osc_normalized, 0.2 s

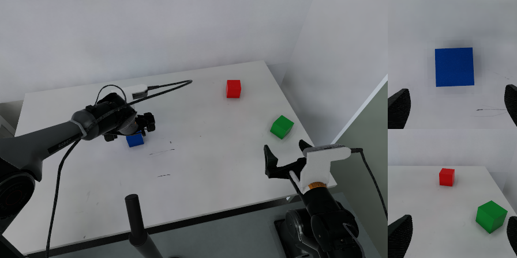R 177 -304 157, 97 -3 -24, -3 -100 0, 94. L 355 88 100, 42 4 -91, 9 -100 0, 94. Camera -107 -14 700, 58 -11 -81, -19 -98 -1

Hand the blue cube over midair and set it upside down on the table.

[0.006, 0.039, 0.043, 0.166, 0.065, 0.000, -1.00, 0.064, -0.004, -0.131, 0.000, 0.000, 0.000, -1.00]
